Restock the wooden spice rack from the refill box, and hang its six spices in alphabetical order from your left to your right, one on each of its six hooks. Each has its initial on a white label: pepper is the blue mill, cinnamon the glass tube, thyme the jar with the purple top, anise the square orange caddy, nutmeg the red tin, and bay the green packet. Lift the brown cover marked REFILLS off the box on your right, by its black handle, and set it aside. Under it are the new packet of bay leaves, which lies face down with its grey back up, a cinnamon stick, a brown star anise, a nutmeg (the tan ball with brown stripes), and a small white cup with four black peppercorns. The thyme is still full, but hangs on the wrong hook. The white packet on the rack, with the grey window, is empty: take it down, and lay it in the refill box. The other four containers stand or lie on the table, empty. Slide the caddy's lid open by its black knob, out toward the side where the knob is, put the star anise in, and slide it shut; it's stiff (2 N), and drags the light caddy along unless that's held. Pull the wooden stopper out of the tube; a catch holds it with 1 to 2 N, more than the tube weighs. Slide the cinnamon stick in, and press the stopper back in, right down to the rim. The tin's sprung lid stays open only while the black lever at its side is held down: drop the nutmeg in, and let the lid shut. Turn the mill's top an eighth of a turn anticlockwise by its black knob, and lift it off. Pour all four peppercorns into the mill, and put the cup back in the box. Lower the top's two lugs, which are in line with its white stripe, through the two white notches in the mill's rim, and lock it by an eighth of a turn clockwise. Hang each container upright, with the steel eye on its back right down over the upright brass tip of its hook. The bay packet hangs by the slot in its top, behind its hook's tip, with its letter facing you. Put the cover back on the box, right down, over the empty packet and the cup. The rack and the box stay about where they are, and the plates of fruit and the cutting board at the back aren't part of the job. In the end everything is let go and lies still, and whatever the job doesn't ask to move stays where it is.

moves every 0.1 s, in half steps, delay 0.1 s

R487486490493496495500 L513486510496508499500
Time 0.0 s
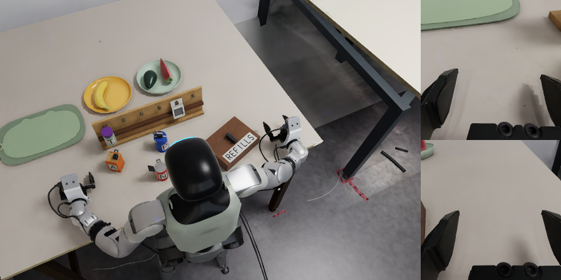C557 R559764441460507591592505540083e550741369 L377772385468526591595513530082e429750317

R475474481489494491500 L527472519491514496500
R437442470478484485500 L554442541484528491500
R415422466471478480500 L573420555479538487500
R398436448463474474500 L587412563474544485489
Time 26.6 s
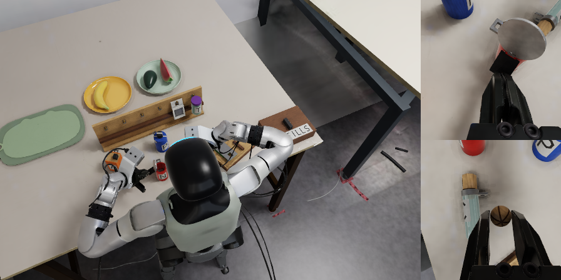C557 R479759397433574496490497599020e549721384 L444762382549568554576498435000e416733314

R385474443492528536490e415600507
R392482452494524530490e405594494
R421500477500516517490
R448516496502508505490
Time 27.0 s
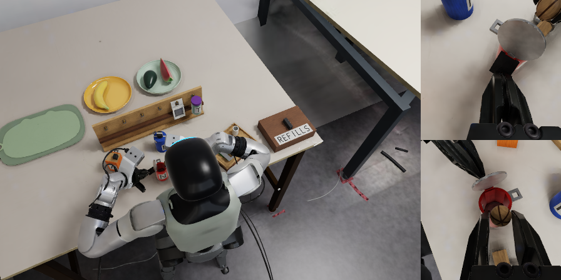C557 R457755386418558503505503600020e536736386 L444762382549568554576498435000e416733314

R475520507
R488504504
R494496500
R494494498
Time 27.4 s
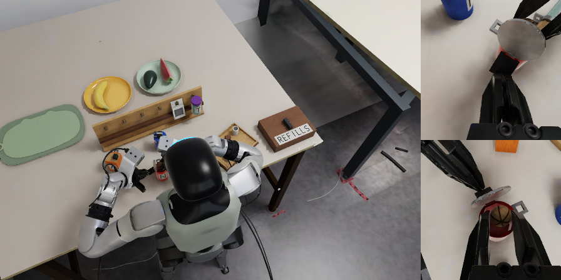C557 R453758387419558506509502600020e531740385 L444762382549568554576498435000e416734314

R494494498
R494492498
R497494497
R497496497
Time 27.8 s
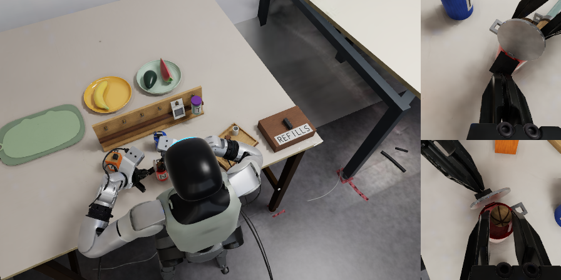C557 R453758387419558506509502600020e530740385 L444762382549568554576498435000e416734314

R499496497
hold
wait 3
R499504502
R499508504
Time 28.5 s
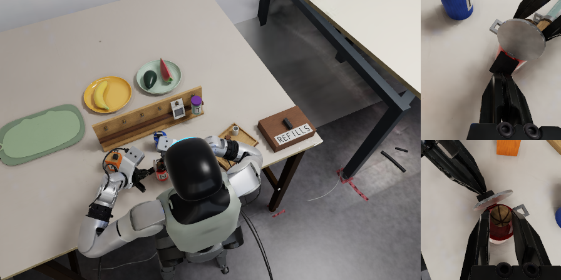C557 R452757386418557506508501600020e530740385 L444762382549568554576498435000e416734314

R499508502500500500514
R502510501499500497514
R504508501499502497511
R504506501
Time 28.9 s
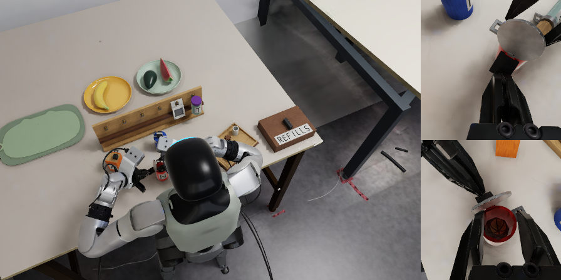C557 R452757387418556506508501600031e530740385 L444762382549568554576498435000e416734314

R502506501
R503506499
R503506499
R501504498
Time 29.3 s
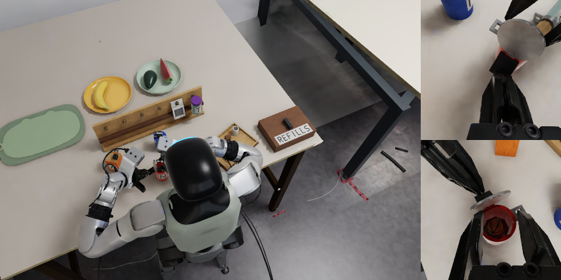C557 R452758387418557506508501600032e530740385 L444762382549568554576498435000e416734314

hold
hold
hold
hold
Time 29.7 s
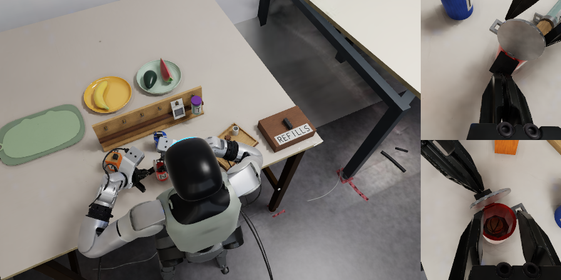C557 R452758387418557506509501600032e531740385 L444762382549568554576498435000e416734314

R512486498
R525472497
R555460514498508499517
R579458530499516497517
R600476545497528497518 L504484501
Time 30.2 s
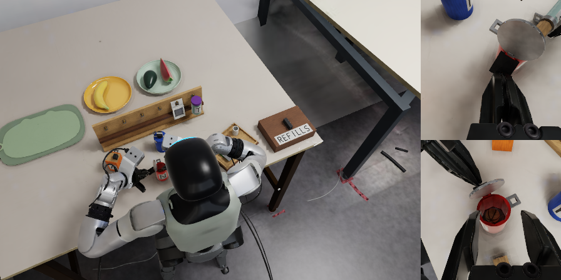C557 R459754388420559509512502599044e536738384 L444762382549568554576498435000e416733314

R607490550497534497510 L506470502
R613502550497540497505 L506460500
R615502546500540496500 L506458496
R617506541501538496500 L500472485506494496521
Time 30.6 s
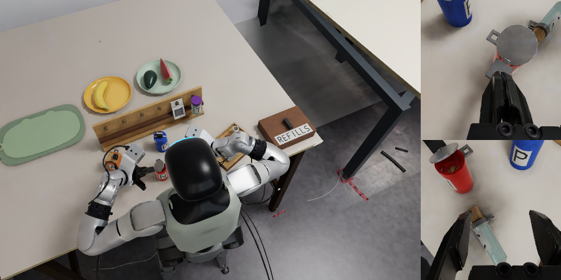C557 R480756396428565523535505594057e552732375 L446757383549568554575498434000e416733315

R616506543506538496500 L495486476512488492521
R618512539509538495500 L508520486523478486540
R619516535511536494500 L526540506535472482540
R614526527509534493500e522474409 L524544514533476487528
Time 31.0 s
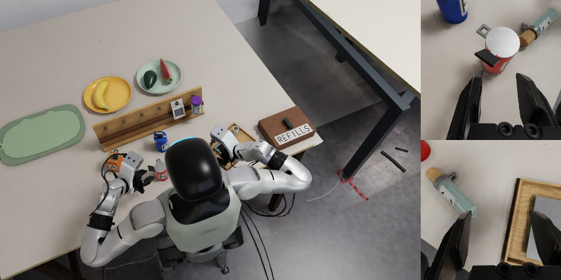C557 R502762400438569536557508582057e563726357 L447759378549560563581494442040e420736307

R611532519510530491500e511478420 L521536511526484493510
R581524513509520493500 L512520507513494499500
R556516510509514495500 L508510501e502496494
R529506508506506496500 L504502500e491492501
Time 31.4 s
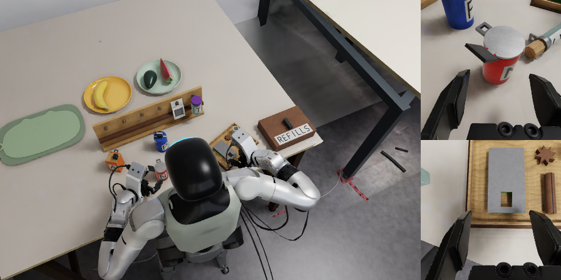C557 R519768402448570548570504571057e566723344 L450765380545548575587498450059e429743300

R516504504 L505502498
R508502501 L507500499
R507502499 L507500499
R505502498 L505500498
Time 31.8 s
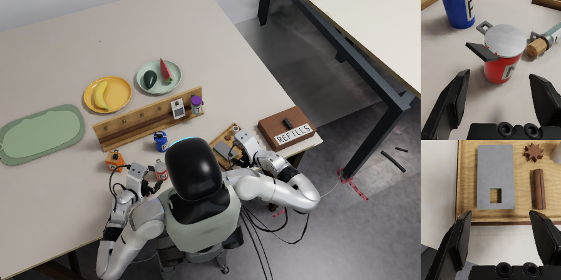C557 R521768402449570551572502569057e565723342 L450765380544548575586499450059e428742300

R505502498 L503500499
hold
hold
hold
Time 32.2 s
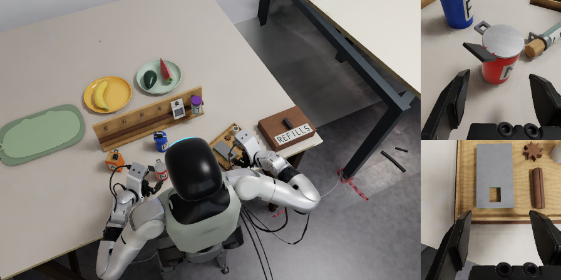C557 R522768402449570551572501569057e565724342 L450765380545548575586499449059e428742301

hold
R485516509 L511510520
R469532518 L524520538
R468544520 L526528543
R477548510493500497500 L523534533495498502500
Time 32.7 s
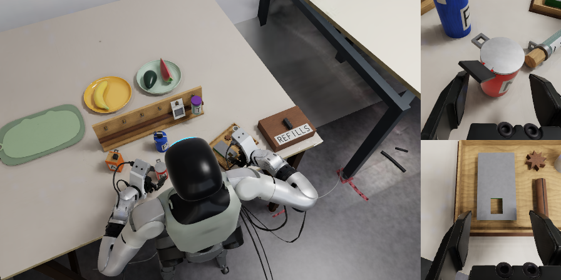C557 R518770405448568552571501570057e565726345 L453765385546546576586498449059e428744304

R488534502493500497500 L512524518
R495520496 L504514506
R500510494496500499460 L499506502497498501460
R499504497498500499460 L499502502500498500460
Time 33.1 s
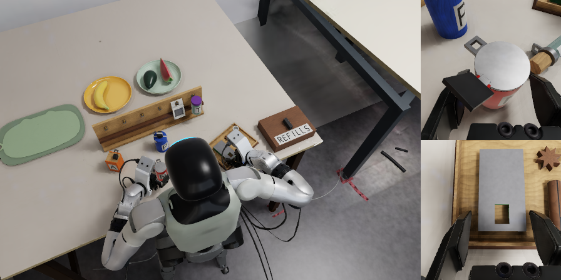C557 R516775406449570550571502570052e563730349 L456769388545548575586498449052e429747308

R498504499500500500460 L499502502500500500460
R498504499500500500460 L502502501500500500460
R501502498500500500460 L500502500500500500460
L500502500500500500460
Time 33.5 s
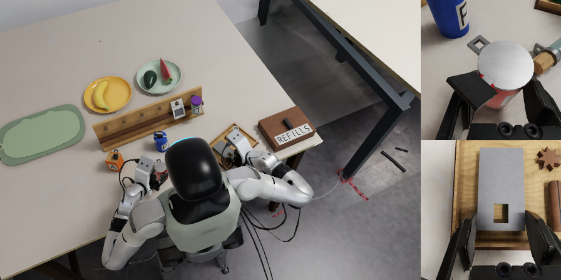C557 R516775406449570550571501570046e563730349 L455769388545548575587498450042e429747309

R501480498 L500482500
R501460498 L500462500
R483440500492496510490 L499428508502498501490
R464432503488492519490 L501396520508500501490
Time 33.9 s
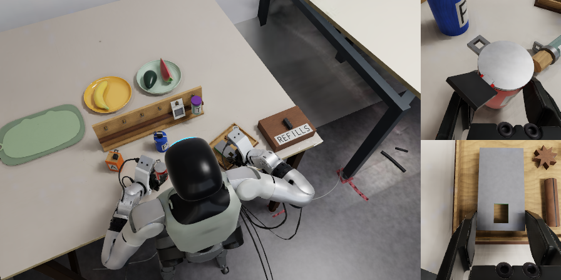C557 R517773406450572549572501570046e564728349 L455768387544551574587497450042e428747309

R440434499476486533490 L503372529512500503490
R424440495467480545490 L504364532508500501490
R420446496459478548490 L507366537507500503490
R421454492455478547490 L503382536503502503490e472430633
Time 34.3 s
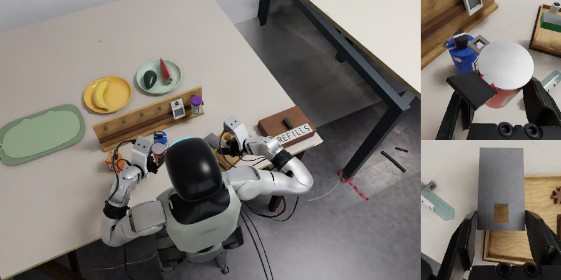C557 R505760407432565535562525575046e563727358 L456743395542545579587503451042e425746328

R437466490463484537490 L505412552497506501490
R457476489471488529490 L510422571499510497490
R477488493482494517490 L516458599500510496490
R490490498493498508490 L506488619500506500490e495442539
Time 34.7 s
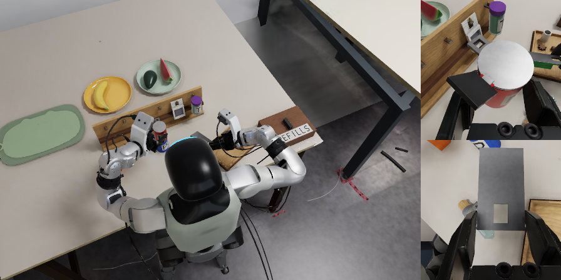C557 R495755406418555515547550573046e560728367 L458727405547545576583505445042e422734348

R496492500 L496532617500496500490e501472520
R495490502 L490556604501488498490
R497490503 L492582579498482495490
R497490503 L486588566498478495490
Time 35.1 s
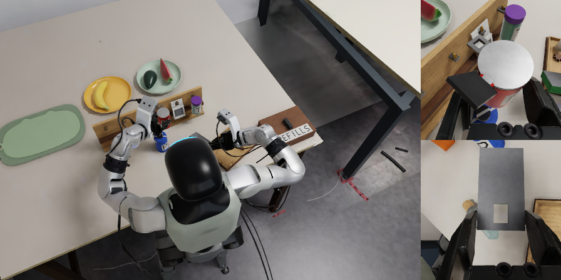C557 R495755405417554513546553571046e560728367 L459736422546549574585501447042e423731353

R497490503 L486560546501480498490
R499492504 L488528536505486498490
R499494504 L493494523509492499490
R499496502 L494486515509496499490
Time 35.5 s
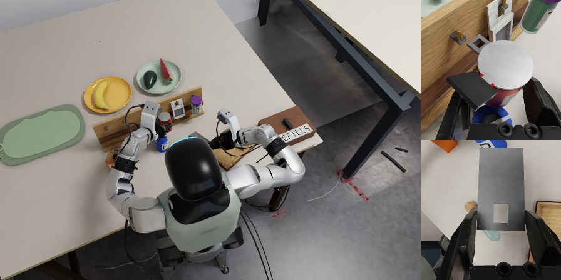C557 R494754405416553513545553572046e560728367 L458750429540551576589497455042e427736353

L494486509506498500490
L494486509
L495486507
L493486506
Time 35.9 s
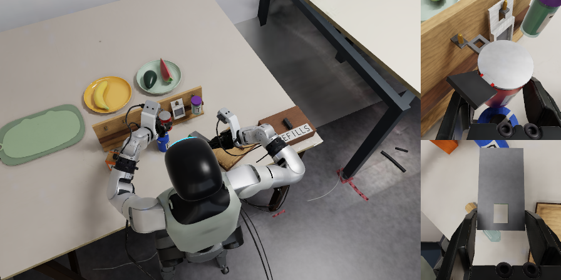C557 R494754406416553514545553572046e560728368 L458750429540550577589497455042e428736353

L495486507
L495486507
L496488505
L499488504
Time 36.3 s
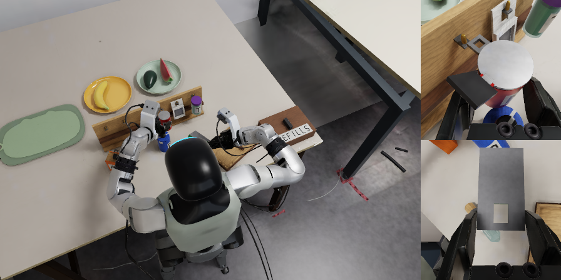C557 R494754406416553514545553572046e560728368 L457750430539550577590498456042e428736354

L501488503
L501490503
L502494501
L502496501
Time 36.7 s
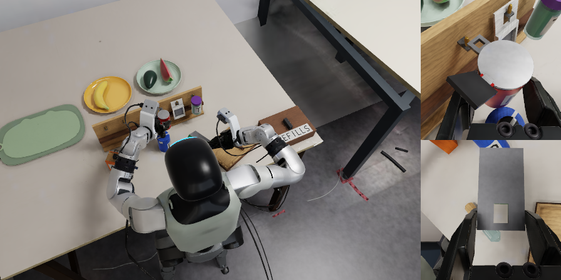C557 R494754406416553514545553572046e560728367 L457749430539549578590498457042e428736354

hold
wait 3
L495502517500498500490
L488504534501496498490
L489508528
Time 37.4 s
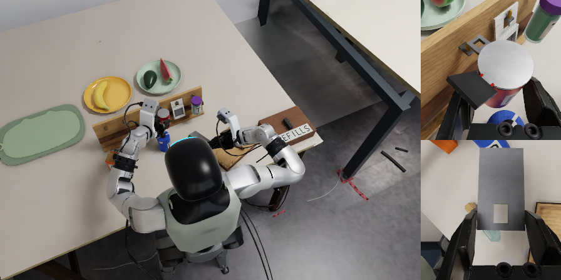C557 R494754406416553514545553572046e560728367 L456747432539548579590498457042e428735354

L494514510
L503518499
L503522499
L505528498
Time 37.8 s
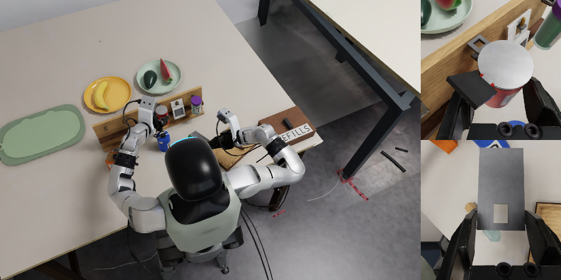C557 R494754406416553514545553572046e560728367 L455748434537547580591498459042e429734356

L503534497
L503526497
L503518497
L503514497
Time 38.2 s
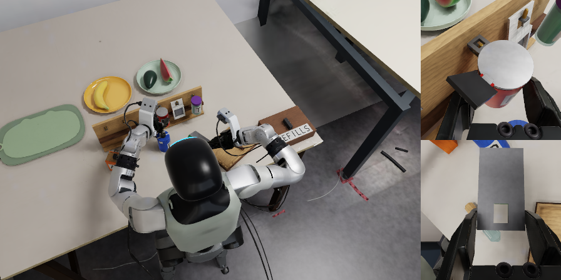C557 R494754406416553514545553572046e560728367 L455751434537547580591498458042e429736355

L503514497
L503514497
L503514497
L501510496
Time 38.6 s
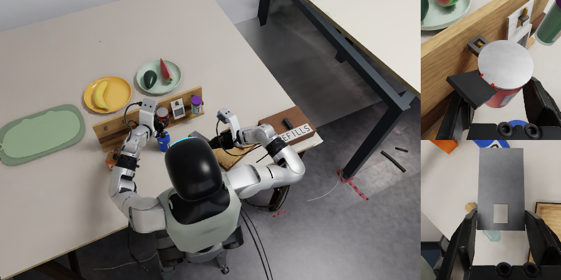C557 R494754406416553514545553572046e560728367 L455751434537547580591498458042e429736355

L501506498
hold
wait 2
L500500500500500500514
L500500500500500500512
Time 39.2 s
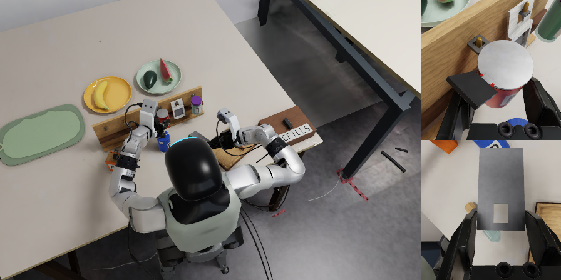C557 R494754406416553514545553572046e560728367 L455752434537548579591498458042e429736355

L500500500500500500510
L499504497
L499504497
hold
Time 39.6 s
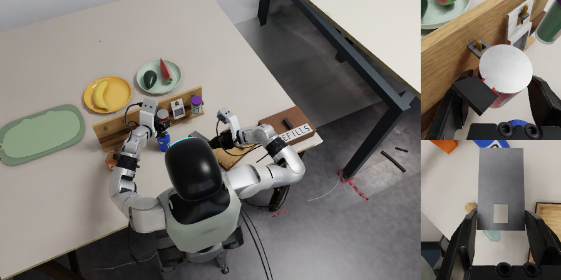C557 R494754406416553514545553572046e560728367 L455752434538547580591498458052e429736355

L495494485
L489486474
L483476450504500506500
L483472435511502511500
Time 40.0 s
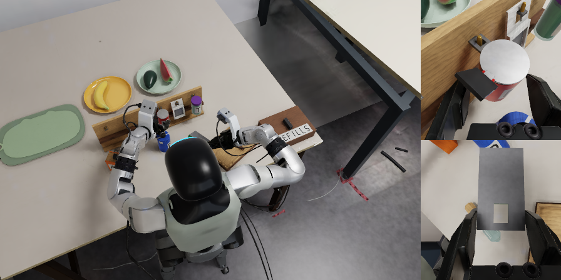C557 R494754406416553514545553572046e560728367 L454751431537548580591500458052e427737352

L498474430523506524507
L511476435532508532507
L518482445539508542507
L518486449544508546500
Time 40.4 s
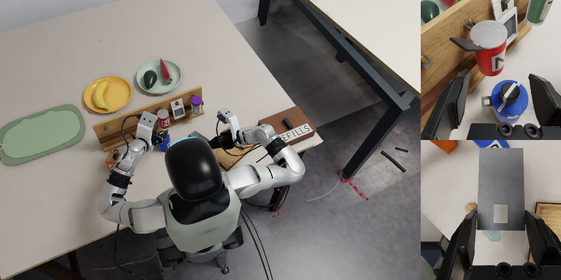C557 R494754406416553514545553572046e560728368 L453747420532542585588518457059e422739342

R491496501495496507490 L518490456545508548500
R480492501490494513490 L516490459545508548500
R460486499479488524490 L515492463545510548500
R446484495469484533490 L514494465543510548500
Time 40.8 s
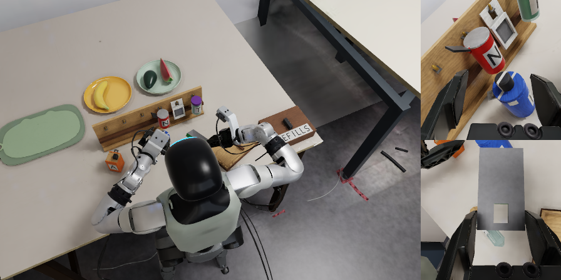C557 R492752406413548510540557572046e558729370 L455746412526527593576554463061e419740333

R438478494463480539490 L513496467543510548500
R436480493461478538490 L513496467543510548500
R436480493461478538490 L511500468543508548500
R436482493463478539490 L510502470541508549500
